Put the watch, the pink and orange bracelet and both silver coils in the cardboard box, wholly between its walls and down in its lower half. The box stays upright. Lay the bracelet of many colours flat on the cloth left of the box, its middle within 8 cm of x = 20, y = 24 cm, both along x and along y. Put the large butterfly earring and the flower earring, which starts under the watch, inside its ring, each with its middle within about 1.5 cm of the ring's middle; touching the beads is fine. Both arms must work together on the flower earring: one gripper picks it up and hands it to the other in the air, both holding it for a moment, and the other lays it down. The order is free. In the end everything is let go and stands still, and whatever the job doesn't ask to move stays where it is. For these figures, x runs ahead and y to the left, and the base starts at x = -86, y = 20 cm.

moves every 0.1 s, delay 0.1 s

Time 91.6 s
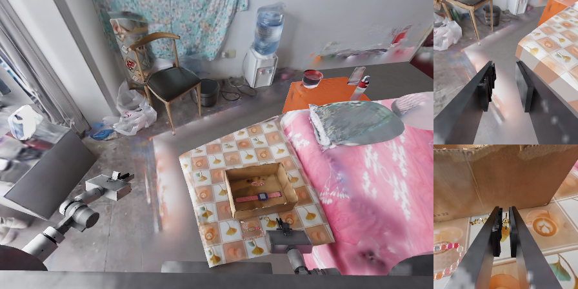C550 R573744332495554584600501506008e595655207 L400722376537555575592489462021e350667242 E500550

R461478485501473500500 L554503462507521493500
R461479487502473500500 L554504463508521493500
R461479488502473501500 L554503463508522493500
R463482490503474503500 L555503463508522493500
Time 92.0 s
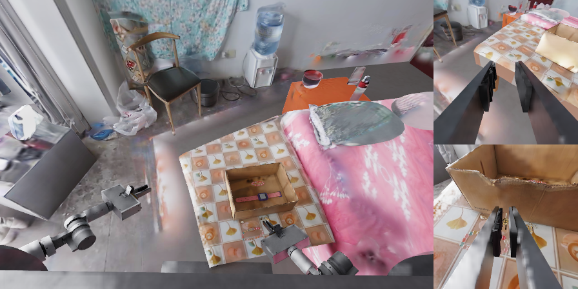C550 R554734326460552575589502546008e634664214 L425722359567539564573485433020e333660249 E500550

R463485492505474506500 L554503463508521492500
R464488494506475508500 L555502464507521492500
R466490497507477510500 L555502464508521493500
R467493499507478511500 L556501465508521492500
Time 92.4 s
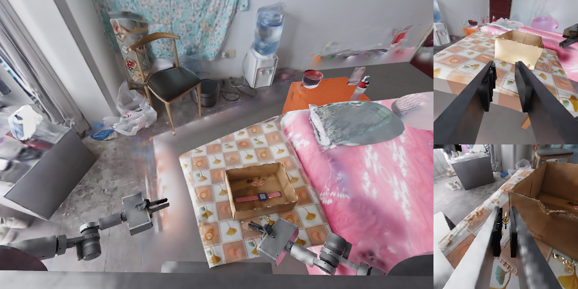C550 R536727322428540557564506577008e658667245 L450722342588522541544487411020e333658268 E500550

R468494499507478512500 L557501465508521492500
R468494499508479512500 L557501466508521492500
R467495499507479512500 L557501466507520492500
R468494499506480511500 L557500474506515494500
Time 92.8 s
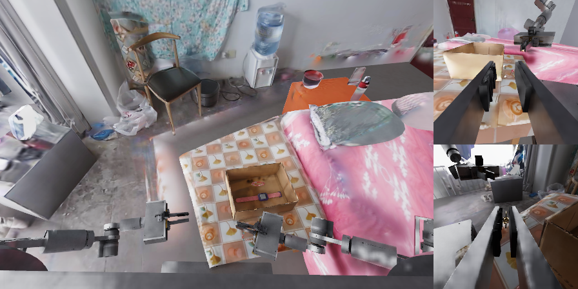C550 R521724320407519532533507594008e656665274 L474723325599506512512494401020e351662281 E500550

R472495499506483509500 L556500482504511496500
R477496498504487508500 L547499490502506498500
R481496499503489506500 L538499498
R486497499503492504500 L525499500
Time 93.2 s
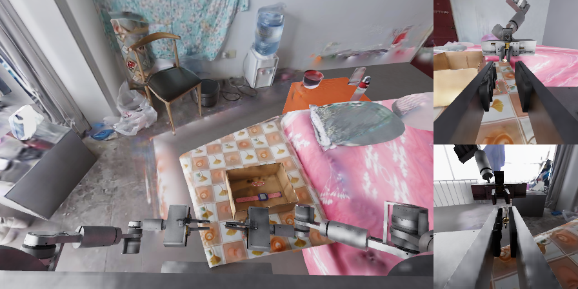C550 R511722319400504508508502600008e642666285 L496723319600501498498499400020e374665285 E500550

R490498500502495503500 L516499499
R495499500501497501500e488503495 L508500500
Re496503493 L502500500
hold
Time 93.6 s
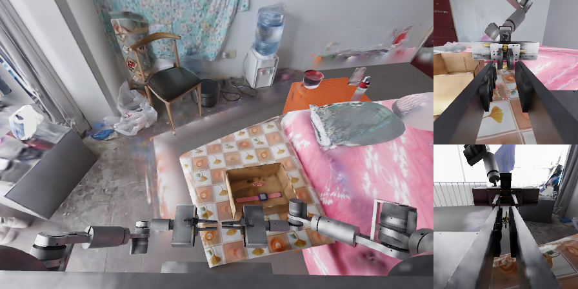C550 R507722319400500501501500600008e634667286 L502723318600501498498499400020e380665285 E500550

hold
hold
hold
hold
